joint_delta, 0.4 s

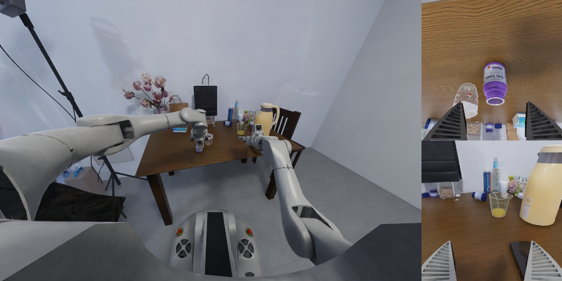R joints -67 -1 1 -103 0 -54 0, 522 -247 157, 92 -2 -39, -2 -100 1, 119. L joints 8 30 85 -81 62 -19 -64, 509 110 142, 70 10 -71, -13 99 1, 95. Base. Camera -239 26 575, 86 0 -50, 0 -100 0

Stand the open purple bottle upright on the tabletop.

done
